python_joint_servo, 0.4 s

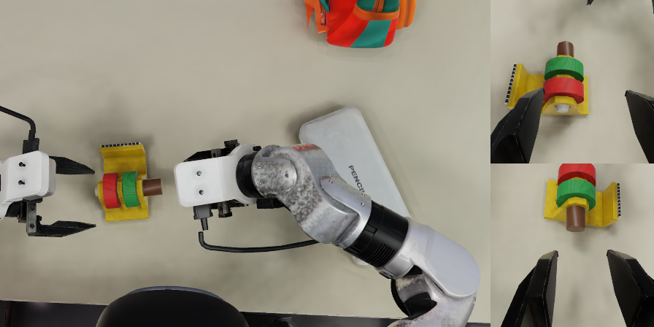R joints -66 -42 47 -15 22 38 48, 274 35 88, 7 73 -68, 93 19 30, 35. L joints -33 86 -30 3 -51 0 -68, 243 162 91, 9 -83 -55, -99 -13 2, 60. Camera 60 -42 913, 28 2 -96, 6 -100 0
right.servo_j([-1.155, -0.730, 0.814, -0.266, 0.391, 0.668, 0.843])
right.gripper.move(0.035)
left.servo_j([-0.584, 1.494, -0.529, 0.059, -0.895, 0.000, -1.179])
left.gripper.move(0.060)

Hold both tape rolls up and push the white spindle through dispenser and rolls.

right.servo_j([-1.161, -0.739, 0.800, -0.274, 0.406, 0.677, 0.852])
right.gripper.move(0.036)
left.servo_j([-0.574, 1.513, -0.522, 0.060, -0.905, -0.006, -1.189])
left.gripper.move(0.061)
